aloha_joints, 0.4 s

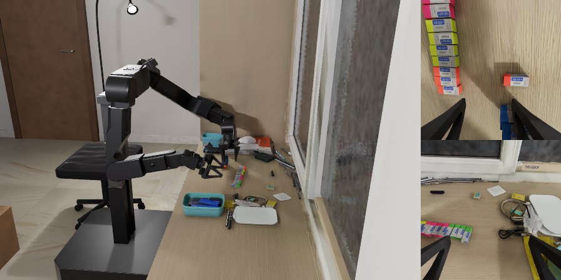R joints 4 6 -1 -106 -4 0 32, 446 -236 105, 94 -1 -34, 0 -100 3, 99. L joints 53 -17 -65 66 37 -53 -65, 477 40 44, 8 -18 -98, -99 13 -10, 57. Camera 545 -1772 813, -9 94 -34, 100 9 0
[0.925, -0.298, -1.136, 1.147, 0.653, -0.928, -1.135, 0.57, 0.062, 0.101, -0.015, -1.848, -0.075, 0.006, 0.557, 0.99]

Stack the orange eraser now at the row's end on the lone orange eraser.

[1.018, -0.206, -1.141, 0.901, 0.568, -1.026, -0.983, 0.50, 0.062, 0.105, -0.018, -1.844, -0.079, 0.008, 0.553, 0.99]
